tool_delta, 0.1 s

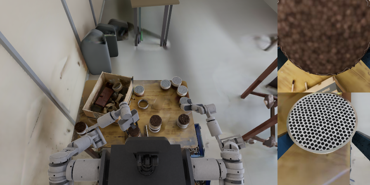R 417 1308 729, -7 80 60, 99 1 11, 94. L -58 1247 471, 15 98 -15, -75 1 -66, 91. Camera 1362, -1 84 55, 100 1 0

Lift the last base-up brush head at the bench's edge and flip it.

R501500502500500500501 L500500500500500500496
